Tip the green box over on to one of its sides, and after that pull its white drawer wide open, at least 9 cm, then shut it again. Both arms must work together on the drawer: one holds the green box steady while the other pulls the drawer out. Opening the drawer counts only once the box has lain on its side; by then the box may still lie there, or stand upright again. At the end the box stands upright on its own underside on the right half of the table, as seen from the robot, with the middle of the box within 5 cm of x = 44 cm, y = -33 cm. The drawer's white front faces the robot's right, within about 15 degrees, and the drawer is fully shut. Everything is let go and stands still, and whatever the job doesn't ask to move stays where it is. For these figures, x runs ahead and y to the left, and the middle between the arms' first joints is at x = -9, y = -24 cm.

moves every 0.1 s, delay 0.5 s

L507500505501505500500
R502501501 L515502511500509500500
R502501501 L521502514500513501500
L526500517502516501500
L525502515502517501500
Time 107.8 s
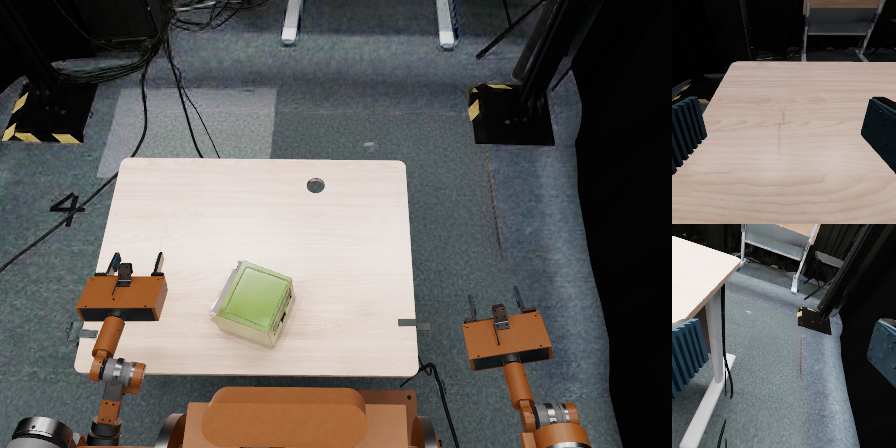C563 R586785352501536593596473510088e607781211 L388784374499536593600501501088e384794237

L525502513501517501500e445482523
L524502511501517501500
L524501510502518500500
L523502508502517501500
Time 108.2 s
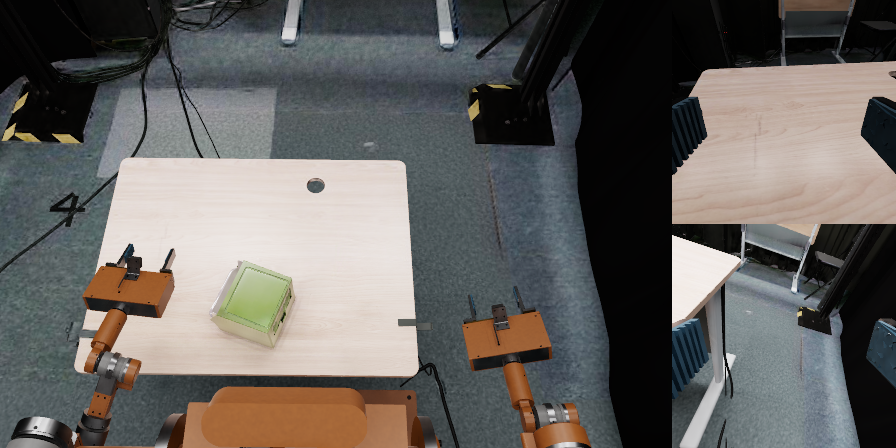C563 R586785352501536593596473510088e607781211 L396783379514534593599499485088e372792241

L522503506501517501500
L522501504501517500500
L520500503502517501500
L519495501502517501500
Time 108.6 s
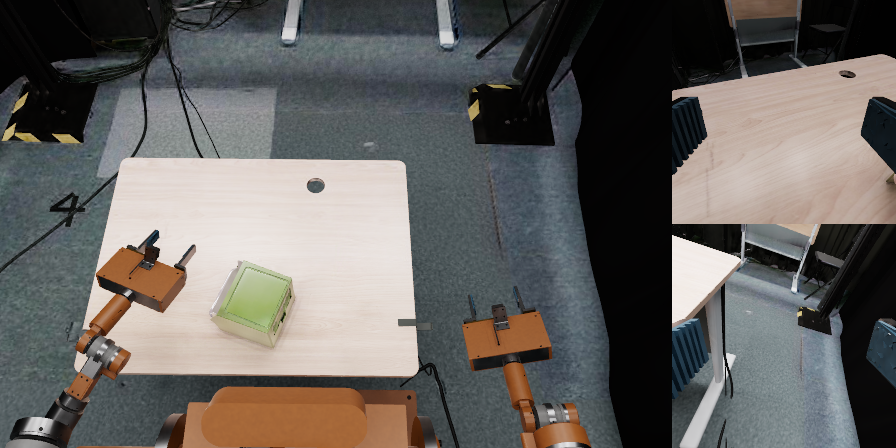C563 R586785352501536593596473510088e607781211 L409783384540531586591499459088e350784252

L516491500501517501500
L515490498501518500500
L513490498502517500500
L510489498502517501500
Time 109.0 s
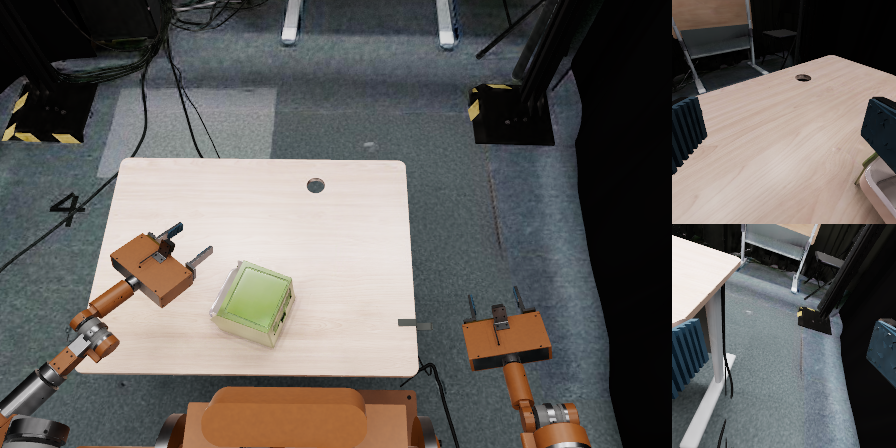C563 R586785352501536593596473510088e607781211 L420783386562528573577499436088e330769267

L510488496502517501500
L512495489501520501500
L511497488500521500500
L507494494501517499500
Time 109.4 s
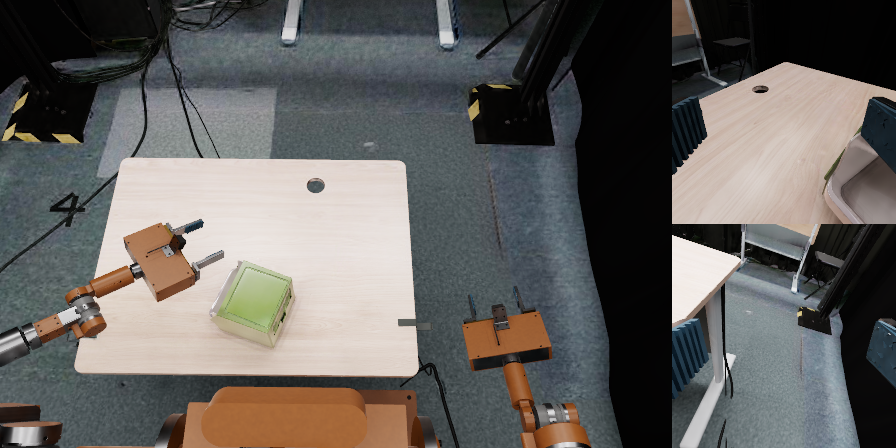C563 R586785352501536593596473510088e607781211 L429779384581524554556498417088e316743289

L505493494502516499500
L503493493501516499500
L502494492500517499500
L500494492501517498500e518510518
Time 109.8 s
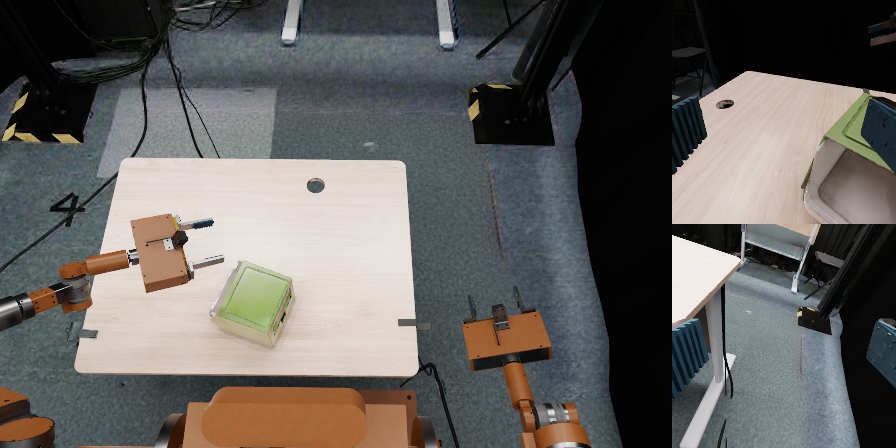C563 R586785352501536593596473510088e607781211 L434775380592522531532499405088e316731302

L498493492501516498500e519512517
L496493492500516499500
L494494491500517499500
L492491493500516498500e524509520
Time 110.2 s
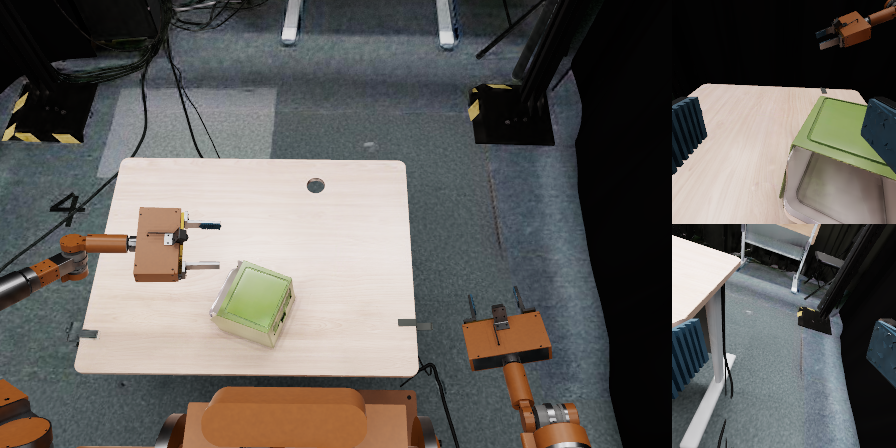C563 R586785352501536593596473510088e607781211 L436771375598519505505499400088e321731310

L491491493500516499500e526512519
L491492496500514499500
L492493497500512499500
L497496499500506499500
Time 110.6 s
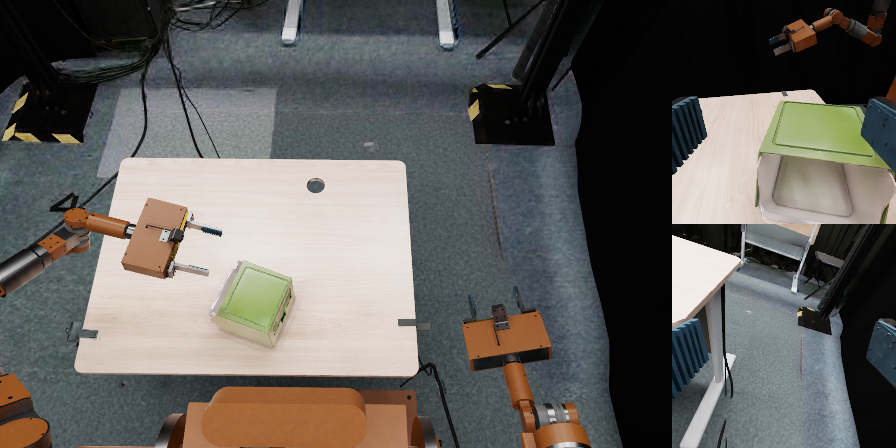C563 R586785352501536593596473510088e607781211 L434768369596516478478499402088e329734318

L501500502e505507500
L501502502e502506498
L501502502
L500502501
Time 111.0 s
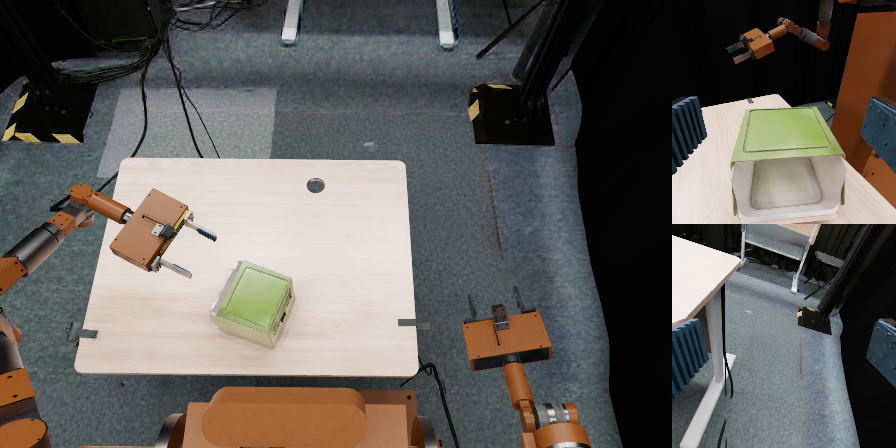C563 R586785352501536593596473510088e607781211 L429764365588514455455499411088e339736326

hold
hold
hold
L501505500495499503460
